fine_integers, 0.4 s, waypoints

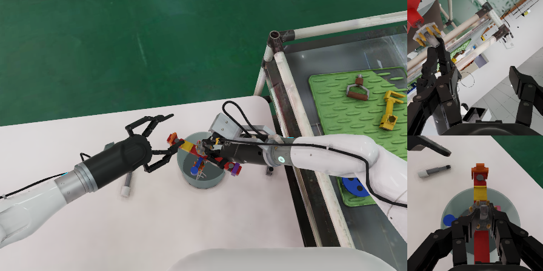R 563 -5 215, 32 64 -70, 90 -45 1, 13. L 573 71 293, 61 -75 -27, 70 36 62, 69. Camera 235 -3 1037, 40 1 -92, 2 -100 0
56340,-537,21491,-21878,-13583,-9230,1337,57349,7085,29294,13076,12969,-1322,6928

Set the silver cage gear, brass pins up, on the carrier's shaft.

56326,-488,20483,-21889,-13551,-9211,0,57359,7084,29289,13076,12975,-1331,7014
